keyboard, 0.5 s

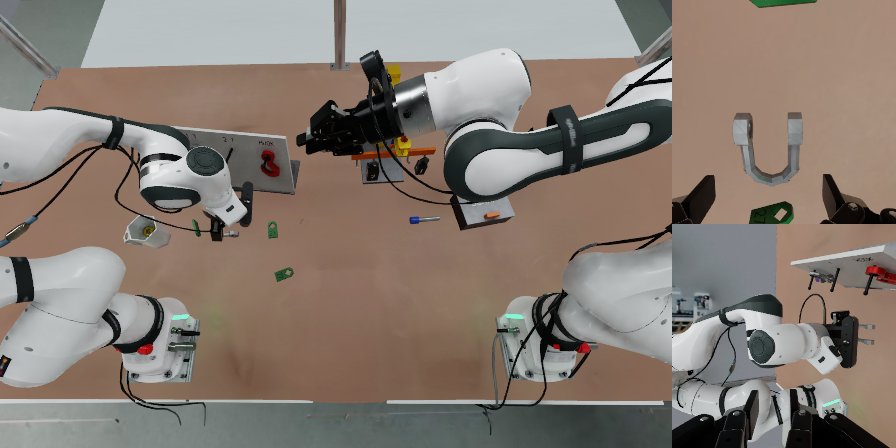R -58 479 341, -90 43 -4, 43 90 4, 30. L -362 876 337, -25 97 -2, 6 -1 -100, 88. Camera 935, -1 93 36, 100 1 0

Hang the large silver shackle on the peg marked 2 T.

L> a5 f29 j1
